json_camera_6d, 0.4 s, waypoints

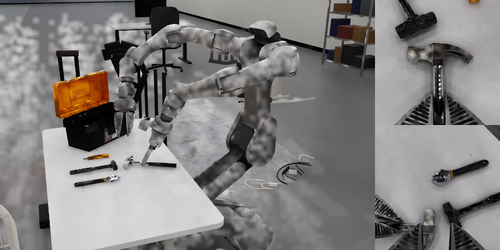R -294 39 1880, -2 96 -27, -100 -1 3, 36. L -199 170 1880, -43 83 36, 13 -34 93, 13. Base. Camera 824, 0 -94 -34
{"right": {"position": [-0.294, 0.039, 1.880], "rotation": [-0.029, -0.273, -0.961, -0.999, -0.009, 0.033], "gripper": 0.036}, "left": {"position": [-0.199, 0.170, 1.880], "rotation": [-0.893, -0.448, -0.043, 0.127, -0.342, 0.931], "gripper": 0.013}, "base": [0.000, 0.000, 0.000]}

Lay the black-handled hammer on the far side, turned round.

{"right": {"position": [-0.285, 0.041, 1.869], "rotation": [0.009, -0.292, -0.956, -1.000, -0.009, -0.007], "gripper": 0.036}, "left": {"position": [-0.197, 0.154, 1.875], "rotation": [-0.895, -0.443, -0.046, 0.124, -0.347, 0.930], "gripper": 0.000}, "base": [0.000, 0.000, 0.000]}
